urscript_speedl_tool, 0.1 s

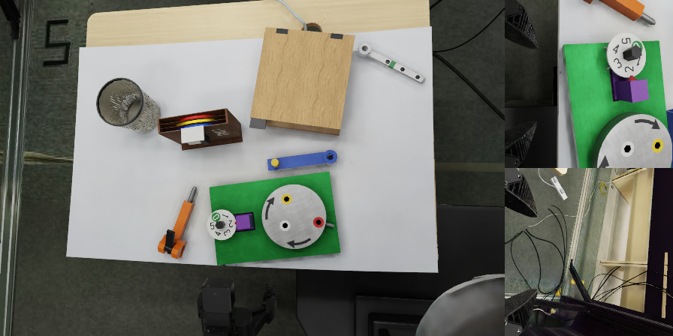R 560 670 323, -20 57 80, 97 0 24, 92. L -163 856 -147, 2 91 42, 100 0 -3, 92. Camera 865, -17 98 10, 99 17 0

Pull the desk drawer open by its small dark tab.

speedl(in_tool([0.000, 0.000, 0.000, 0.00, 0.00, 0.00]), a=5) # right
rq_move(0) # right
speedl(in_tool([0.002, 0.001, 0.014, 0.00, 0.00, 0.00]), a=5) # left
rq_move(1) # left
